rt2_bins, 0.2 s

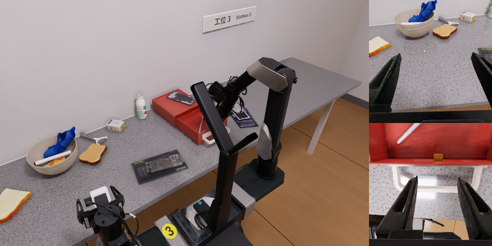R 264 -288 101, 34 2 -94, 6 -100 1, 48. L 127 318 187, 99 -7 -9, -7 -100 -5, 95. Camera -393 373 800, 65 -47 -60, -59 -81 0

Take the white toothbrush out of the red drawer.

0 162 129 149 129 109 128 153 128 128 128 128 128 128 0
